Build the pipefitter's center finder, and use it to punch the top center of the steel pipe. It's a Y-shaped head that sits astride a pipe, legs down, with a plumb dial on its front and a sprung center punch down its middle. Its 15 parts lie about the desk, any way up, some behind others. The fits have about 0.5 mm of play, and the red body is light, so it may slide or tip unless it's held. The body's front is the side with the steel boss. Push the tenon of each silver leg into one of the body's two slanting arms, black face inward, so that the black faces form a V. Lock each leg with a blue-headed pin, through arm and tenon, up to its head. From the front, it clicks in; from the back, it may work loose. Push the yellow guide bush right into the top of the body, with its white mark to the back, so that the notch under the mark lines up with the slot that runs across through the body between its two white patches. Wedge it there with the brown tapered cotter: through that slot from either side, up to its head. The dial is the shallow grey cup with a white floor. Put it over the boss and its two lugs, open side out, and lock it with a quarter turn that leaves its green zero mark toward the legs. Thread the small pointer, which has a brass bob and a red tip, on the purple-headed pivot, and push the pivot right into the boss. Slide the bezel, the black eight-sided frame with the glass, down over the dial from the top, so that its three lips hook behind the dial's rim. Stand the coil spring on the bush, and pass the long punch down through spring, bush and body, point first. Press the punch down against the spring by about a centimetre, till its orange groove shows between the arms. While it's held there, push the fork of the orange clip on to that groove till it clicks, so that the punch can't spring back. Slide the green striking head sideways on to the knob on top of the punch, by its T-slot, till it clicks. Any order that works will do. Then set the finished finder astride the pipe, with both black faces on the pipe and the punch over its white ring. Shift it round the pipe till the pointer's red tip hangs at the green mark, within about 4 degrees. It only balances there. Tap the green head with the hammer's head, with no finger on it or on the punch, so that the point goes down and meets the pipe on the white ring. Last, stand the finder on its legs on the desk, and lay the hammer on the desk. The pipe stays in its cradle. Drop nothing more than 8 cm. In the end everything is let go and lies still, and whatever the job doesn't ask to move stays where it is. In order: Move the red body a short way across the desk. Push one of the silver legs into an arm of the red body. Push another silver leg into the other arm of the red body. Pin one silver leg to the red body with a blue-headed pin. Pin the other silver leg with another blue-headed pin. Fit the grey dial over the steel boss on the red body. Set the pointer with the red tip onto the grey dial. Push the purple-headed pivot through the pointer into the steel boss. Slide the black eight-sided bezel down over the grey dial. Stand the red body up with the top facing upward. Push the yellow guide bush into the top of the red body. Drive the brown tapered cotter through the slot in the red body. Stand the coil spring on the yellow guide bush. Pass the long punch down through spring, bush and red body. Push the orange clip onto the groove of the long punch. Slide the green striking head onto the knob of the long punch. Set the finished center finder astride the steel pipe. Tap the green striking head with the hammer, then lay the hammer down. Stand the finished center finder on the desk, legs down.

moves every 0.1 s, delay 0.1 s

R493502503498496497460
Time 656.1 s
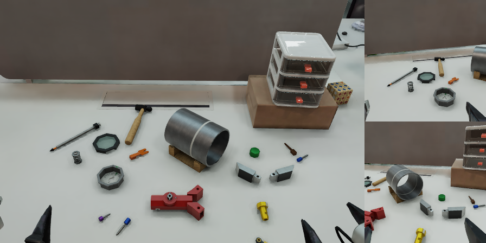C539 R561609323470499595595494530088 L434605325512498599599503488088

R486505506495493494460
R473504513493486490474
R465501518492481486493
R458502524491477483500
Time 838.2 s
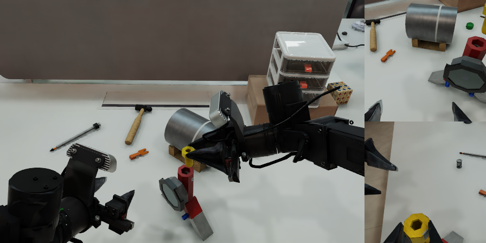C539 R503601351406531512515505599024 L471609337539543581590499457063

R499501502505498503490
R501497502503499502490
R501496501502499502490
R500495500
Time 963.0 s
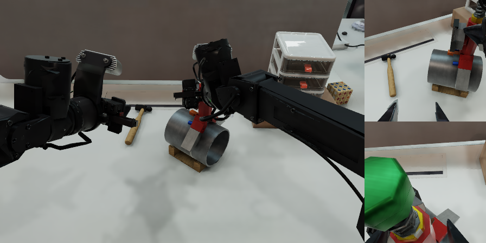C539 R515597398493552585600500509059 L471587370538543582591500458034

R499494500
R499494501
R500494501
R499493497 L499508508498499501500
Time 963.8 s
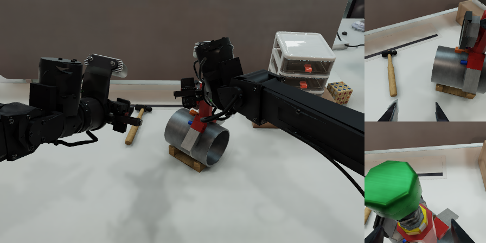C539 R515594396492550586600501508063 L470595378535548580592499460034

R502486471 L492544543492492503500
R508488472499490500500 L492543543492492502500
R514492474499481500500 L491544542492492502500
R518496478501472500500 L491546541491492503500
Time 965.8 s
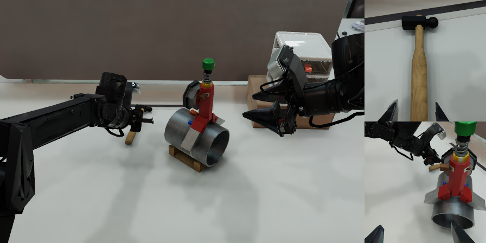C539 R534587369419542540545500590063 L463639419511571570599500484034

R498500499
hold
hold
hold
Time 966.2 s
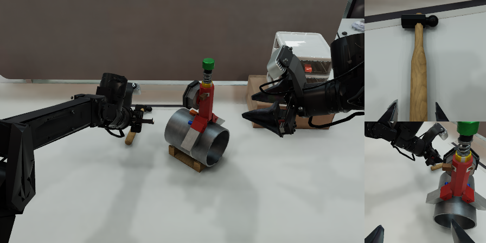C539 R533587369419542540544501590063 L463639419511571569599500484034

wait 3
L501506508
L503513516499500501500
L501518518
L498518515
L500513513
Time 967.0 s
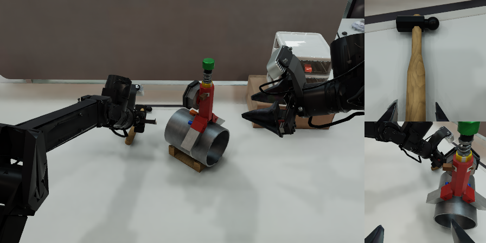C539 R533587369419543539544501590063 L464644424510572569599501484034

L501510512
L501508509
L500506506
L500503503
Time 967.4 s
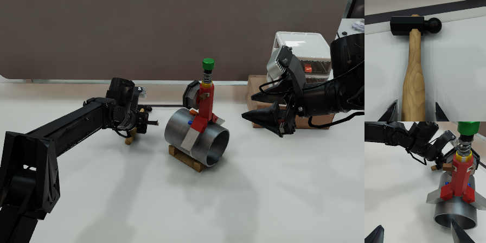C539 R533587369419543539544501590063 L465648428510572568599501485034

hold
hold
hold
L499499501500501500466
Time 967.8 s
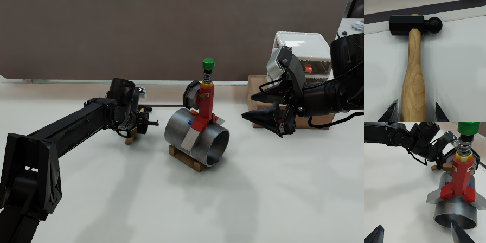C539 R533587369419543539544501590063 L465649428510572568599501485034

L499500501500501500466
L500500500500501500481
L500500500500500500481
L500500500500500500481
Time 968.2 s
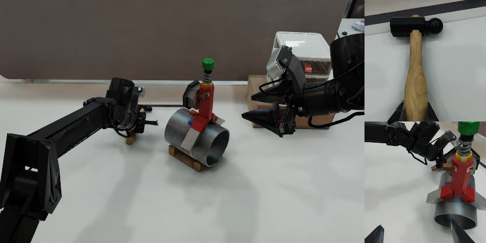C539 R533587369419543539544501590063 L465649428510572568599501484020

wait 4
L500496500
L500492500
L503480497500500498490
L505469494501500497490
L507456488501500494490
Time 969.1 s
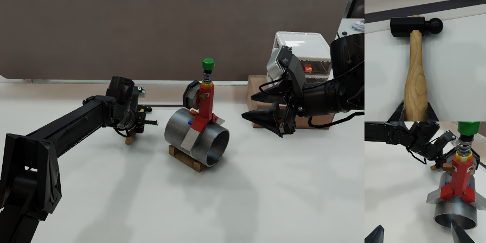C539 R533587369419543539544501590063 L465648427510574566599501484020

L507445486503499490490
L510441481503499487490
L512443478502499486490
L514444477502499485490
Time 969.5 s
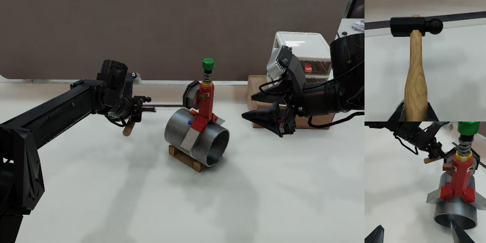C539 R533587369419543539544501590063 L466632420518573566598490485020

L514446475501499484490
L515446475501499483490
L515447474500499483490
L516447474500499483490
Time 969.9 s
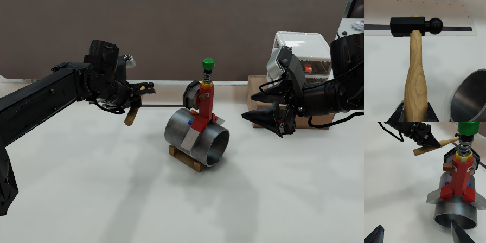C539 R533587369419543539544501590063 L471614411530569566595471487020

L517447473500499482490
L519448474500499481490
L519448474500499480490
L521449473500499480490
